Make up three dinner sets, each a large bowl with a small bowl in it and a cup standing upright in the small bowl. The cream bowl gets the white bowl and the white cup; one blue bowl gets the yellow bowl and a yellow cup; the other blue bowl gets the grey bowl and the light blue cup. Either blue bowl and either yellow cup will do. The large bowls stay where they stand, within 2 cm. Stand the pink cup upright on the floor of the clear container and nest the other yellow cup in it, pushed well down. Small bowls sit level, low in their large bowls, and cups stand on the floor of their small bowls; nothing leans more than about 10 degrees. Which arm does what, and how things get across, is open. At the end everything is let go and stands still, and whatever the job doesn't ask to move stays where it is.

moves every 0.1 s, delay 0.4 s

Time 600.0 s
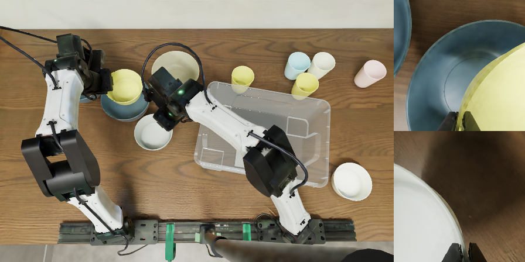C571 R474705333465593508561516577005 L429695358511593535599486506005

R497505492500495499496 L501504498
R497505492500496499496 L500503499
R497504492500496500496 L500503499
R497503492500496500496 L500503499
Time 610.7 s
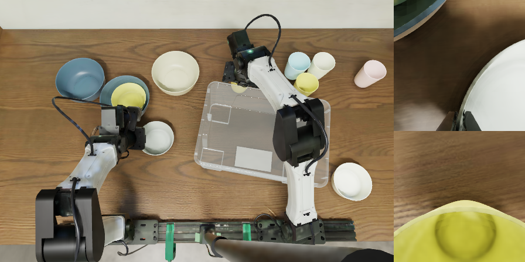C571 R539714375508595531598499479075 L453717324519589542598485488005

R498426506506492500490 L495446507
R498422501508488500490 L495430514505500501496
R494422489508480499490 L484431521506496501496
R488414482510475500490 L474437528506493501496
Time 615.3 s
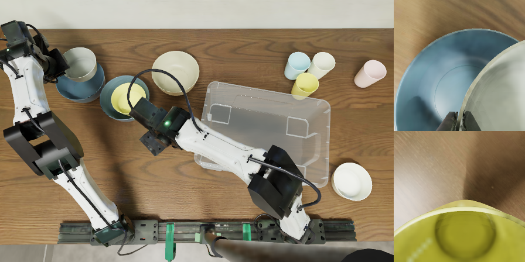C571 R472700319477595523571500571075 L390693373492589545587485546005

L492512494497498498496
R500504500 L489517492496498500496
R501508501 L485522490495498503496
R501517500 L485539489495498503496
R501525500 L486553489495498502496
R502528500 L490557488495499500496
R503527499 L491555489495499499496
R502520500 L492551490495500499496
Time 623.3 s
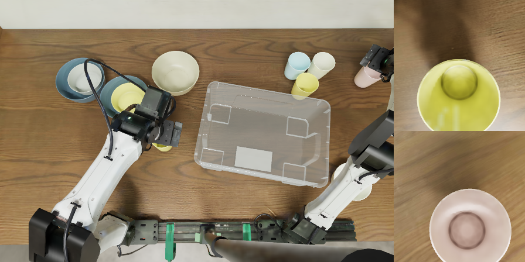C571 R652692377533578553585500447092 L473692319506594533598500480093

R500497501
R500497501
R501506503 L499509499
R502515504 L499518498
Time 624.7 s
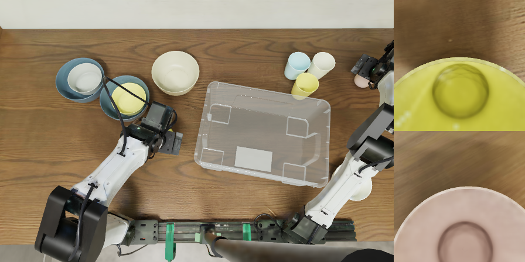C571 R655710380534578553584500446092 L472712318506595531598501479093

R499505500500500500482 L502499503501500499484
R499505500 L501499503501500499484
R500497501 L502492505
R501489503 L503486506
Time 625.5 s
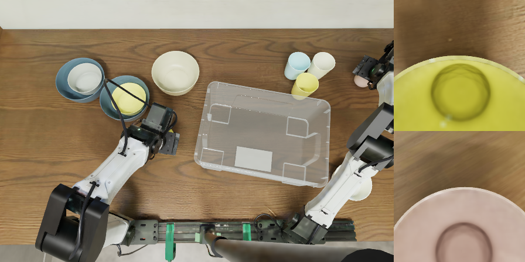C571 R656711380534578552584500446077 L472713317506595531598501479075

R461403486508470496490 L482420545510493496490
R450396483512466495490 L474428550509493497490
R438409475512463495490 L467448555507494498490
R429431465509461497490 L464462558505494498490
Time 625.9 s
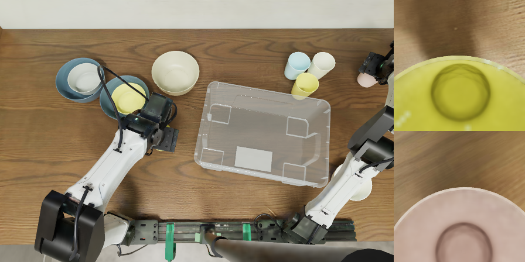C571 R653702376526584548587500451077 L471701318503597525598502481075

R423459460506459498490 L461478559504495497490
R420475459505458498490 L460488560504495497490
R417482458506457499490 L465500552504496497490
R417482458507457499490 L470508546504497497490
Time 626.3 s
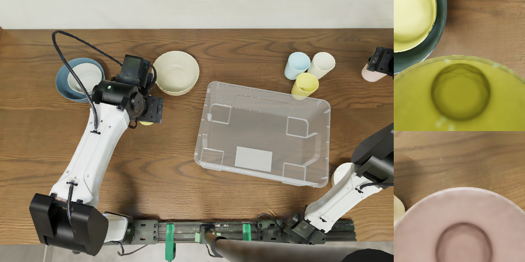C571 R639677368512581558597502477077 L460681333499595530600503493075

R414481459509456499490 L483512533505499497490
R413481459510455498490 L492514524506500498490
R413483458510456499490 L499509514505501498490
R415484457510456499490 L501511505502501497490
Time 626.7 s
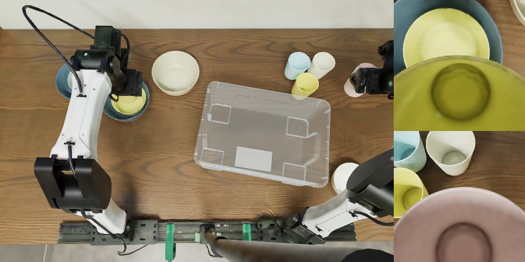C571 R618673351489582556599505512077 L446682349496596529600503503075

R417493457510457500490 L501507503501501497490
R420500457510458501490 L501503504501501497490
R424515457509460502490 L501500505502501498490
R428525458509461502490 L501499505502501498490
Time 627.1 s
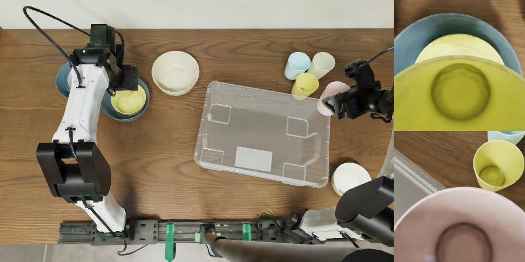C571 R593672336467582547587507549077 L442688356496595532600503504075

R439536464508465502490 L501498505502501498490
R449541470508469503490 L501498505502501498490
R463539479507476503490 L501498505502501498490
R473535484506481504490 L501498505502501498490
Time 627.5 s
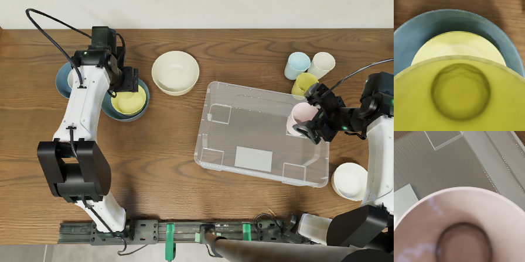C571 R569676321450581532561507579077 L442689356496595531600503504075

R482522491505486504490 L501499505502501498490
R485516493503489504490 L501498505502501498490
R488507497504491504490 L501499504
R489501497504493504490 L500499504
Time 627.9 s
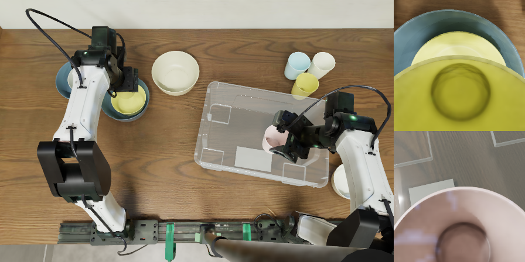C571 R556692313443580519537504593077 L442689356496595531600503504075

R489497498503495504490 L500499504
R489497498503495504490 L501499504
R489497498503496504490 L500499504
R490497498503496504490 L500499504
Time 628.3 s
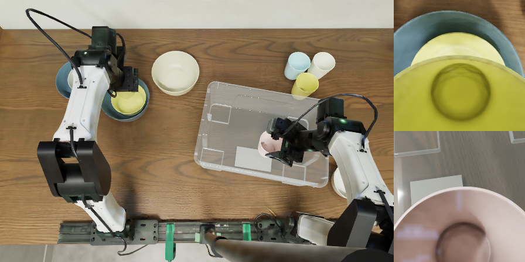C571 R555698311442580516530503595077 L442689356496595531600503504075

R490497497503496504490 L500499504
R490496497502496504490 L500499504
R490496497503496504490 L500499504
R490496498503496504490 L501499503
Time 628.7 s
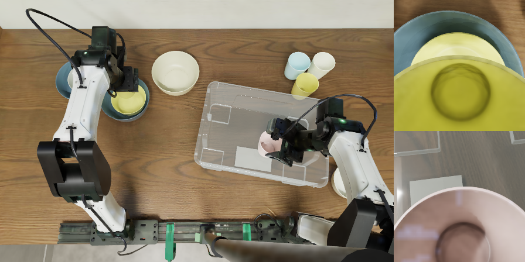C571 R555698311442580516530503595077 L443689356496595531600503504075

R490496498503496504490 L501499502
R490496498503496504490 L501498501
R490496498503496504490 L500498501
R490496498503496504490 L500498501
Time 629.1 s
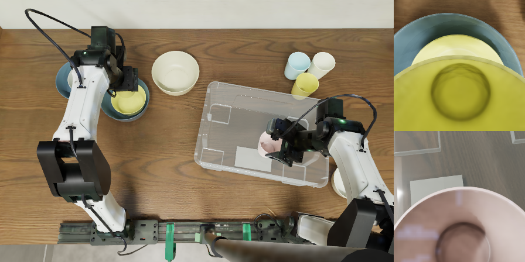C571 R555699311442580516530503595077 L442689356497595532600502504075

R491496498502496504490 L500498501
R494496499502497503490 L500498501
R497497500 L500498501
R498498499 L500498501
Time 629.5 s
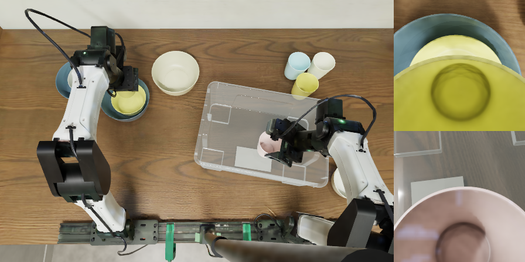C571 R554699311441579515529503596077 L443689356498595532600501503075

R498498499 L500498501
R499498499 L500498501
L500498501
L500498501
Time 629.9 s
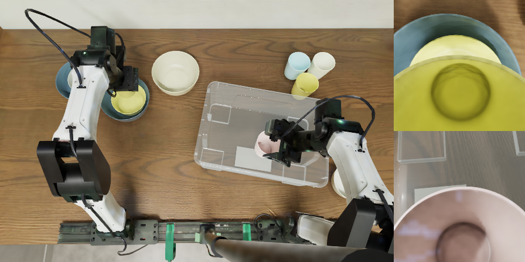C571 R552698311438577515526502596077 L443689356498595532600501503075

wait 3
R499502499 L499504498
R499505498 L498509496
R499514497 L498527492
R499521498 L499538491
R499523498 L500541491
R499524498 L500539492
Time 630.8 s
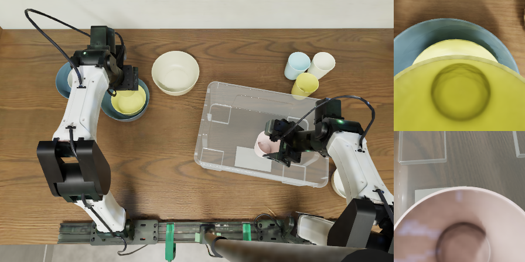C571 R552698311438577515526502597077 L443690357498594534600501503075

R500522498 L500534493
R500519498 L500533492496500500490
R500514498 L500527492496500500490
R500510499 L500521493497500500490
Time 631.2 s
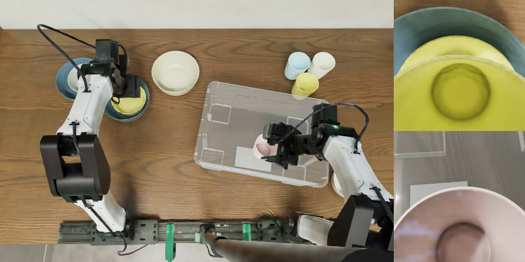C571 R552704310438577517526500597077 L442701357498594535600501504075

R500508499498500499517 L500513494497500500520
R501508498498500499517 L500509494497500500520
R501508498498501499513 L500508494497500500514
R501507499 L500508494
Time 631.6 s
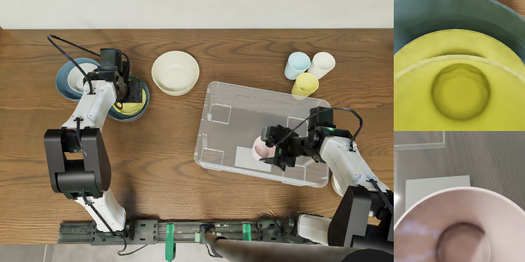C571 R552708310438577516526500597077 L442709357498594535600501503075

R501506499 L500508494
R502505499 L500508494
R501500499 L500503494
R501494500 L500497496
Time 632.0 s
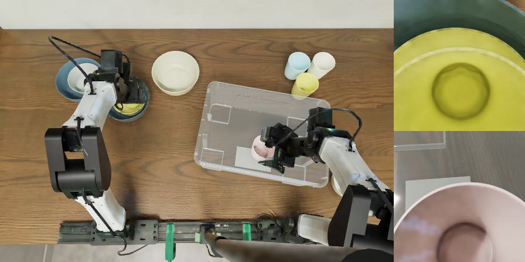C571 R551709310437576516525500597092 L442710357498594535600501503093

R501477501 L500487498
R502460506 L500478501
R509442520503509496500 L500462507503500500500
R515434529503518494500 L500448512506500500500
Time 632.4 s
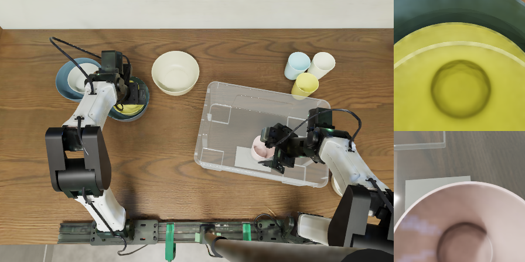C571 R551709310437576516525501597092 L442711356498594533600501503093

R526442541500529491500 L498437504509500500500
R536453550497538490500 L496430495512501500500
R544469554492544491500 L494432479514501500500
R549479556489548492500 L493439469515501501500
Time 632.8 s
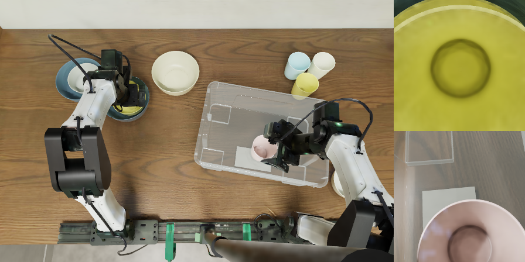C571 R552696310438577516528503596092 L442709352498596526600501503093

R553490558488550492500 L493457454512502501500
R555494559488551492500 L493471447510502500500
R557498558488552493500 L492480445509502500500
R557500558489552493500 L493482446510502500500
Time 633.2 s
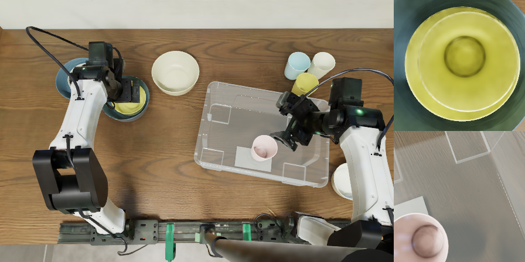C571 R559680324451581533555499583092 L440692348498594534600500504093

R558504557490552494500 L494485451511503501500
R558507556490552495500 L495489454510503501500
R555512551490549496500 L496492460509504500500
R553516547491546496500 L497494465507504500500
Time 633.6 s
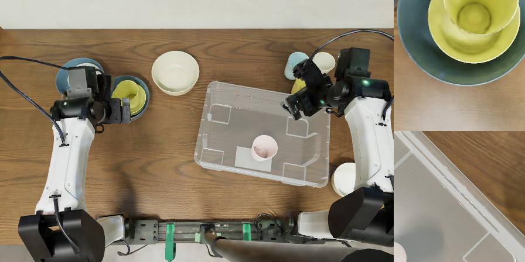C571 R572678343473588540586502552092 L437685330498591542600500504093

R543522533494537496500 L500496471505504500500
R535527522497529496500 L502497476505504500500
R525522511499520496500 L502497483504503500500
R520517507500514496500 L503497487503503500500
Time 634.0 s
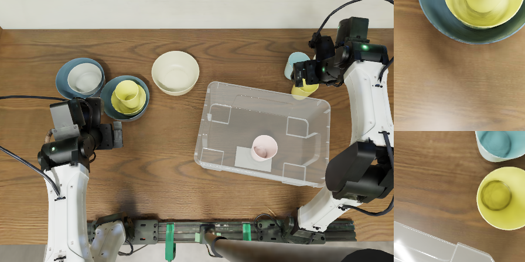C571 R584681360493593536599504511092 L434682315497586551600501504093

R517513502499510497500 L503497493502503500500
R515512499498508497500 L503498495
R515510500498506497500 L503498496
R515509499498506497500 L503498497
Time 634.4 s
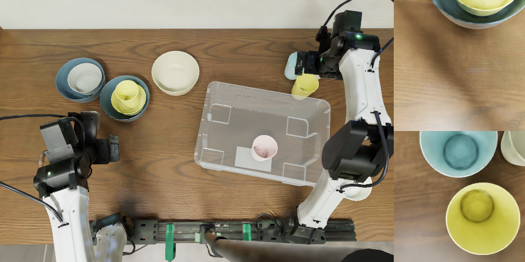C571 R590687367501594533599503488092 L433682308498584555600501503093

R515509500499506497500 L503498497
R515509500498506497500 L503498497
R514509499498506497500 L503498497
R514508499498506497500 L503498497
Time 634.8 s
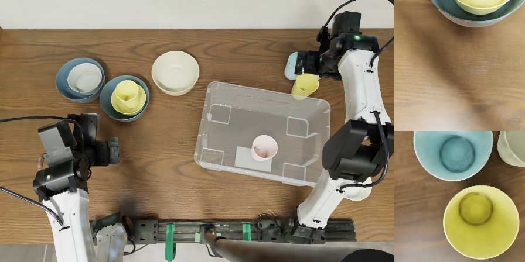C571 R591688368502594533599503485092 L433682307499583555600501501093

R515508499498505497500 L503498497
R515508499498505497500 L503498497
R514508499498505497500 L502499498
R514508499498505497500
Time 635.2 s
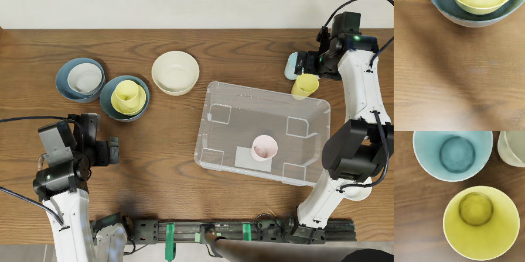C571 R591689368502594533599503485092 L433682307499583555600501501093

R514508499498505497500
R514508499498505497500
R514508499498505497500
R512508500498505497500
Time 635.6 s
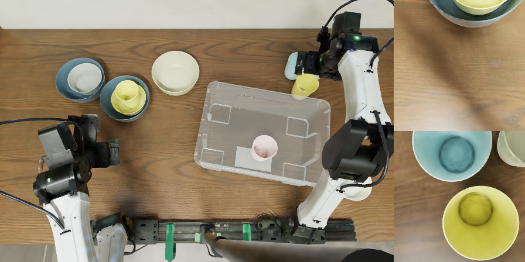C571 R591689368502594533599503485092 L433681306499583556600501501093

R508506500499503498500
R504502501
R502500501
R502500501
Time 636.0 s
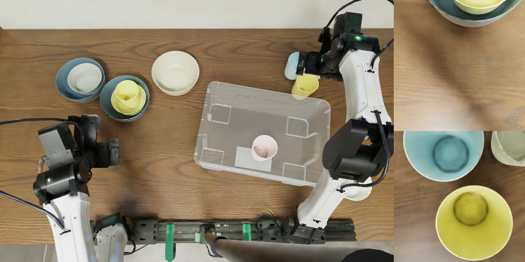C571 R593689367504595532598502483092 L433681306499583556600501501093

hold
hold
hold
hold
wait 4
